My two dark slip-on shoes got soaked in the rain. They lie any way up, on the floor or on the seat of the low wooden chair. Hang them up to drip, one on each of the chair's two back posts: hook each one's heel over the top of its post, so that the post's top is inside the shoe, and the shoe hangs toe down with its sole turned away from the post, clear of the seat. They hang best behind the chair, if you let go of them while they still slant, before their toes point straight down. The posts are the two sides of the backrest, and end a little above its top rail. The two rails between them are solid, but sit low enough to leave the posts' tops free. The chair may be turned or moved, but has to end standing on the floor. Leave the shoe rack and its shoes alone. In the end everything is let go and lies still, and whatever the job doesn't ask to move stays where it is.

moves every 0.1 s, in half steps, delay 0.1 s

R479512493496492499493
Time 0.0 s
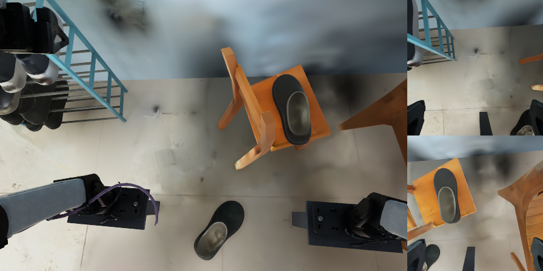C572 R598589313504589546599501490090 L422588327504589545600498494090

R457526486492484499493
R439540475486476498489
R430542464485470496492
R442532465489474496500
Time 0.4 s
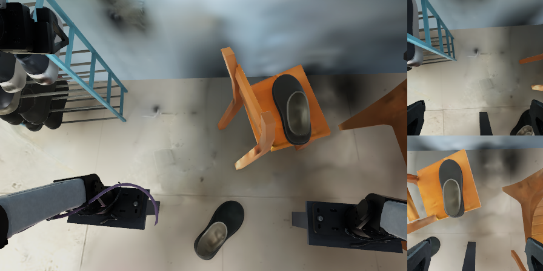C572 R592594312500591542600501499078 L422588327504589545600498494090

R445534460489474494492
R445538456487472494492
R447540456487472494500
R446542454487470494492
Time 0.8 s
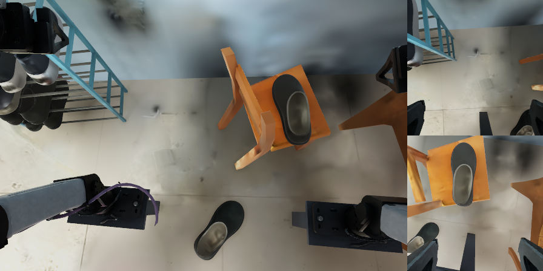C572 R581600307495593536599500514068 L422588327504589545600498494090

R448544451487470492492
R452540455489472492500
R454542452491470491493
R456544452493468491493
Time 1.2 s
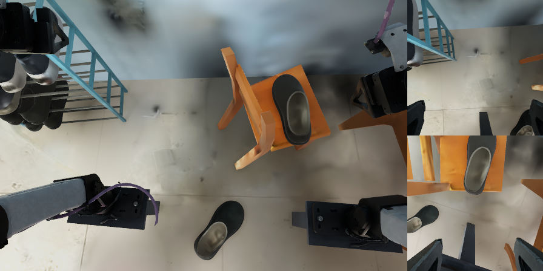C572 R572607300492596528595499531059 L422588327504589545600498494090

R463540455493472491500
R461540457495470491492
R459544458495468491492
R465542459495472493500
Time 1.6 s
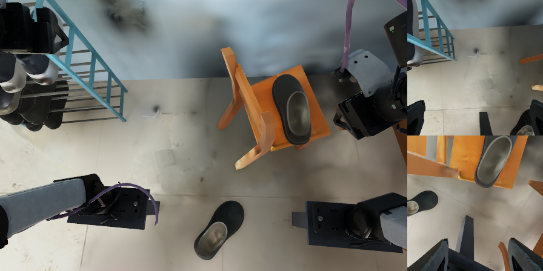C572 R564614293491597522588497548048 L422588327504589545600498494090

R465544459497472492500
R463546459499470494500
R466542463499474494500
R462544465499474496500
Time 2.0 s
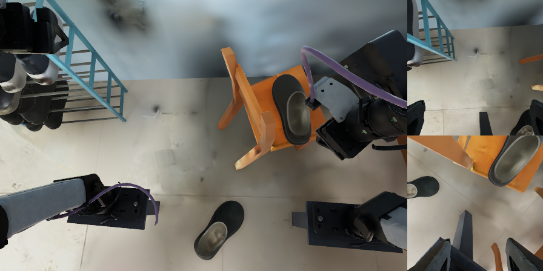C572 R557622286490598517577496564046 L422588327504589545600498494090

R459546468501472496500
R461546470501474496500
R459548470503474495500
R453550473504474497500
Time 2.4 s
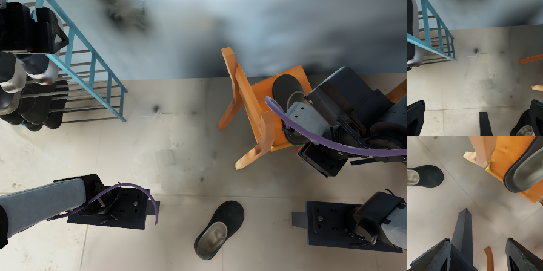C572 R550630280489598514564496576046 L422588327504589545600498494090

R456548475504474497500
R452552475503474495500
R450552475503472495500
R454550477503474495500
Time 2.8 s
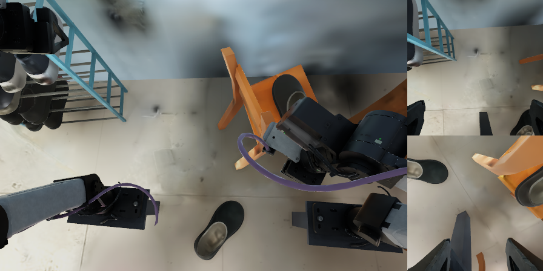C572 R542638275488598513550494587046 L422588327504589545600498494090

R456554477503472493500
R456556475505468491500
R466544479505474491500
R470548478506470487500
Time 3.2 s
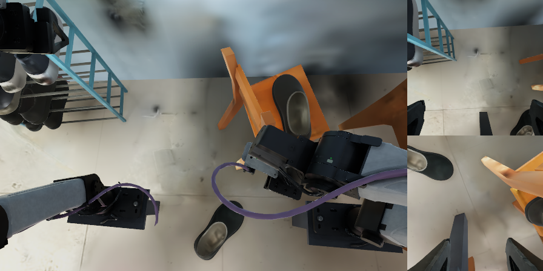C572 R534646270490599511534493594046 L422588327504589545600498494090

R470552478506466485500
R469566470507458479500
R469570470507456477500
R467570473509454478500
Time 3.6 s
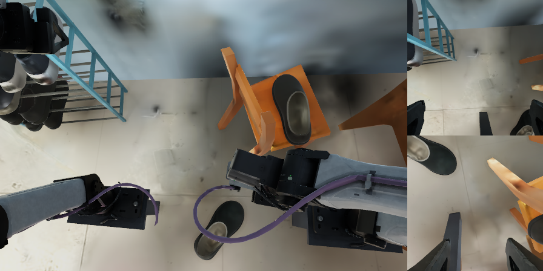C572 R528656265495599511516490598046 L422588327504589545600498494090

R464568475509454480500
R456566478509454482500
R451564481510454486500
R462548488509466491500
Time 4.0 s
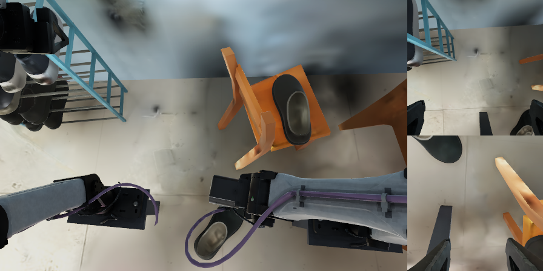C572 R524668260504599513491487599046 L422588327504589545600498494090

R463550485507468493500
R463554483507468491500
R462560480507466491500
R462566476507466491500
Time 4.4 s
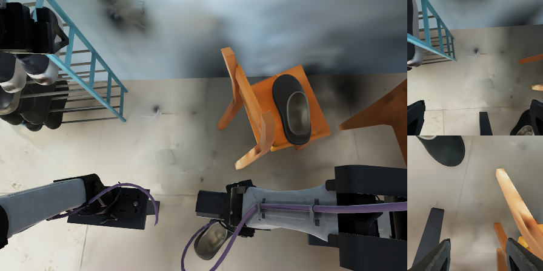C572 R517678257506599516474486596046 L422588327504589545600498494090

R463564473505466495500
R459568472505468495500
R473548480506476497500
R473550480504478497500
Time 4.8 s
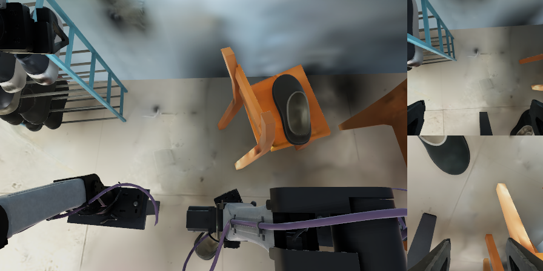C572 R511689252505598518459485590046 L422588327504589545600498494090

R472554478504478499500
R465568471504474499500
R480552475504478497500
R480552475504480499500
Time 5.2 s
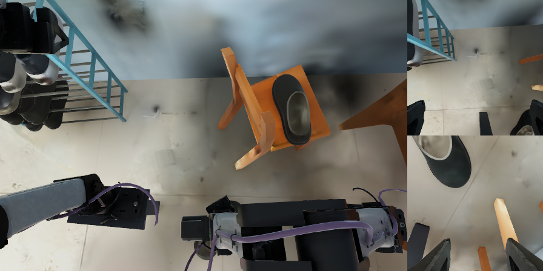C572 R505698248501598519450484585046 L422588327504589545600498494090

R476556473502480502500
R468570466503478504500
R484556474504482499500
R486556474502482502500
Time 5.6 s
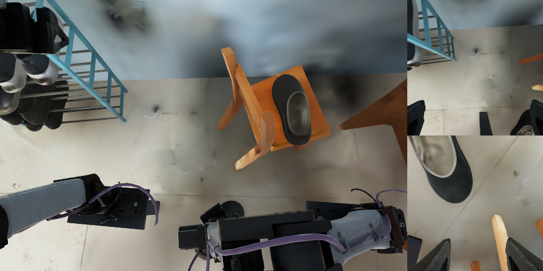C572 R500707243496598519443482580046 L422588327504589545600498494090

R482560473503482504500
R477574467503480504500
R490558473502484500500
R492558473502484502500
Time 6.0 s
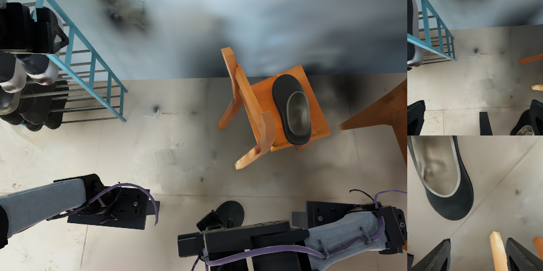C572 R496716238491598518437480575046 L422588327504589545600498494090

R487562472501484504500
R482578464501482506500
R496562472500484502500
R500562476500486502500
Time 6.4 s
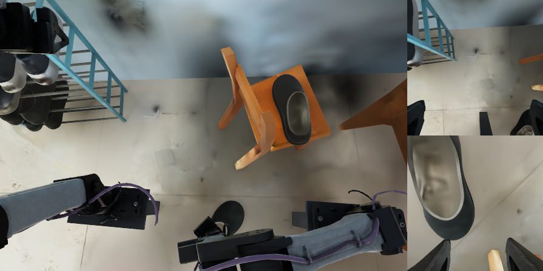C572 R492726233485598517433478571046 L422588327504589545600498494090

R497558480500486502500
R495564479500488502500
R503560479500488500500
R510540486500490498500
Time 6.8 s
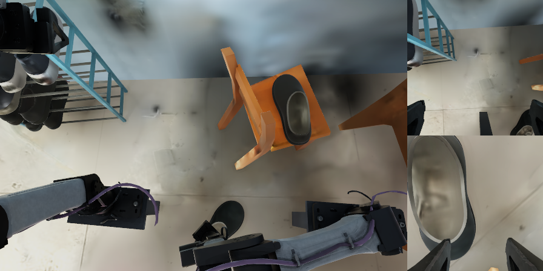C572 R489734230481597515430476567046 L422588327504589545600498494090

R511536492502492498500
R512534496501494496500
R511536494501494496500
R517536495501494494500
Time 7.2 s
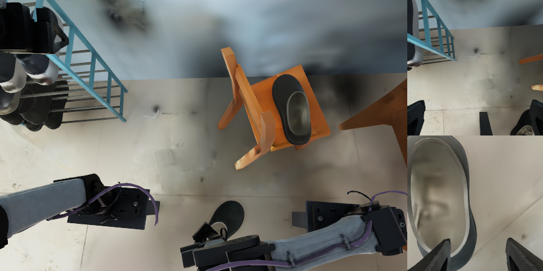C572 R488738229479597515429475566046 L422588327504589545600498494090

R522532497501494494500
R520532497501496494500
R520532497501496494500
R518530497501496494500
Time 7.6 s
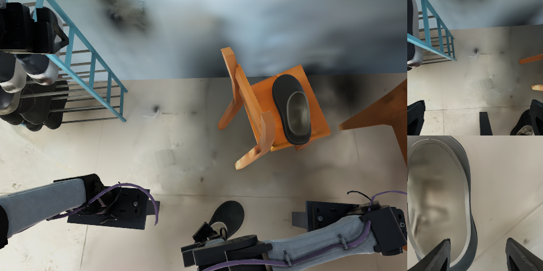C572 R488742229478597514428474565046 L422588327504589545600498494090

R520524497501496494500
R522518499501496492500
R522514499501496492500
R522514499501496492500
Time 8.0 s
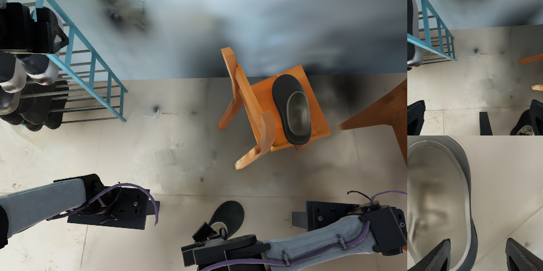C572 R487743228477596514428474565046 L422588327504589545600498494090

R522514499501496492500
R524514498501496492500
R522514499501496494500
R518510499
R510506498
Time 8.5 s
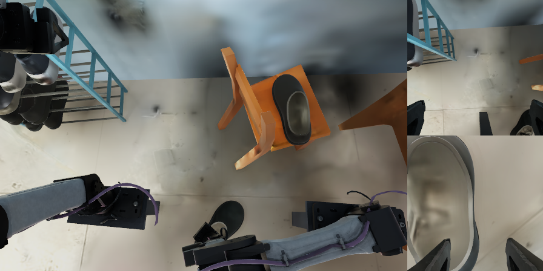C572 R489744228478597514427474564046 L422588327504589545600498494090

R506502499
hold
hold
hold
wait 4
